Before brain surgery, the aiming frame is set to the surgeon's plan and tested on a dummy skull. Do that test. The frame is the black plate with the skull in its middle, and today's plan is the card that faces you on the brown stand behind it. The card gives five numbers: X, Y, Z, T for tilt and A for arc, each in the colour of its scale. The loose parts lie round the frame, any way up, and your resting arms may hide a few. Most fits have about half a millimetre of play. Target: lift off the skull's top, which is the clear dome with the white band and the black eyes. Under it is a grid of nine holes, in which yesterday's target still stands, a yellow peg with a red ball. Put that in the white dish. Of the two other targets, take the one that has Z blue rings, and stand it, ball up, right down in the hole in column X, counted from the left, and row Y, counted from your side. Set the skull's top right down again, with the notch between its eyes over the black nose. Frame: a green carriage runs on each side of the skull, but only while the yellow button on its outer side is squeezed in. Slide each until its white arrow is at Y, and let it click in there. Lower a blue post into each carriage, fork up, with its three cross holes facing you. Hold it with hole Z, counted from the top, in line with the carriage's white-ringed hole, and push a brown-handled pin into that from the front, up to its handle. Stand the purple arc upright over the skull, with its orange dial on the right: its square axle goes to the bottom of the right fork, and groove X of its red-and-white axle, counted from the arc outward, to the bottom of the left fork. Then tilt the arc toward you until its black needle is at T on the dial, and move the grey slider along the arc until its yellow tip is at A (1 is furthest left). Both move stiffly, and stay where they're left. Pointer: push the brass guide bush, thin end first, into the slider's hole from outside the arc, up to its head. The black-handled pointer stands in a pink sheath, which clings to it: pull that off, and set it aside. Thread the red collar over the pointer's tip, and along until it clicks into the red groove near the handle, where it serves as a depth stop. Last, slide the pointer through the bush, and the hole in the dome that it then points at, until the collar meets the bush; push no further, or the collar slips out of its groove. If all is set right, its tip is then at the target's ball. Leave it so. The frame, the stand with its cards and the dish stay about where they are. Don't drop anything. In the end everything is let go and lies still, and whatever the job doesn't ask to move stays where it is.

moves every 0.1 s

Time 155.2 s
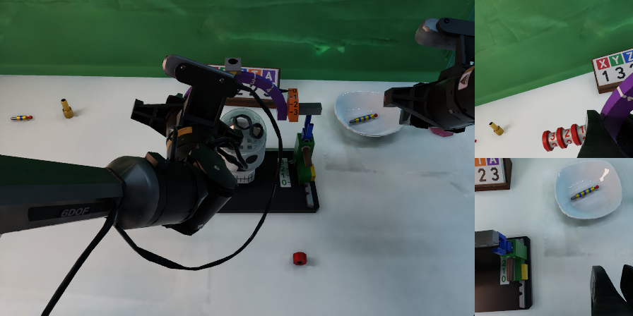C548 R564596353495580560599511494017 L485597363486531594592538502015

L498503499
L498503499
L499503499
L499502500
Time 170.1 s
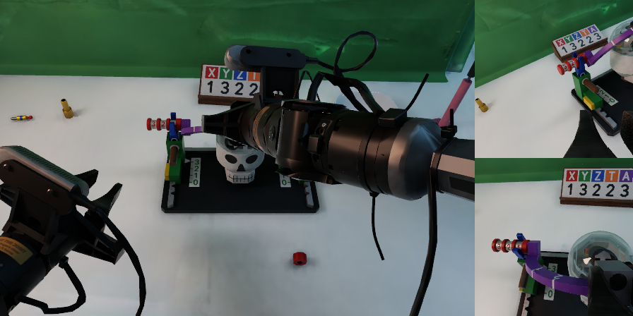C548 R506599354477561576597517515022 L463599327531531590588525460025

R506500500501491508490
R506500500501491507490
R506501500501491507490
R504500500501493505490
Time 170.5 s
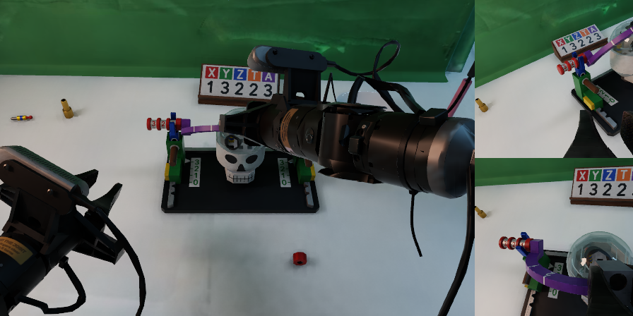C548 R508600354465558574594527523022 L463599327531531590588525460025

R501499499501496502490
hold
R500498499
R499498499
R499498499
R500498499
R500498499
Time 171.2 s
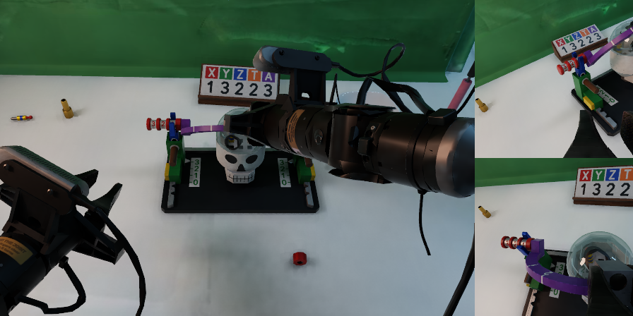C548 R509600354463557573593528525022 L463599327531531590588525460025

hold
hold
hold
hold
R500499500501499500514 L499501510497499500500
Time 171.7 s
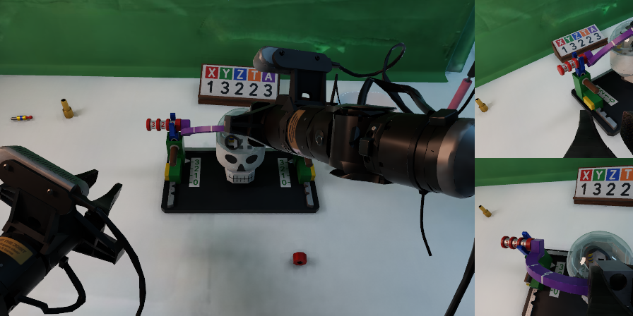C548 R508600354463557573593528526024 L463599327531532590588525460025

R500499500501499500514 L498502521495497500500
R500500500500500500509 L497503533493495500506
R502505500497503501500 L497506540491494500506
R502506500497503501500 L496507542490494500500
